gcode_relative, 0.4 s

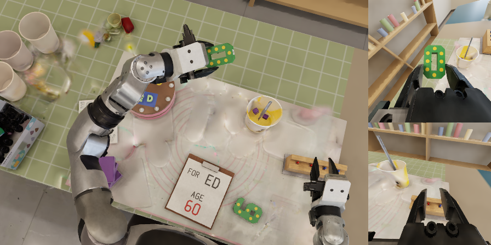R 292 -246 108, 93 18 -33, 22 -97 9, 25. L 411 58 209, 58 -68 -44, -81 -48 -33, 42. Camera 78 9 924, 24 8 -97, 31 -95 0

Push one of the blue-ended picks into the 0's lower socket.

T1 G91 G1 X-18.1 Y-19.8 Z-21.9 A2.7 B4.0 C-5.1 S26.2
T2 G91 G1 X0.0 Y0.0 Z0.0 A0.0 B0.0 C0.0 S0.0
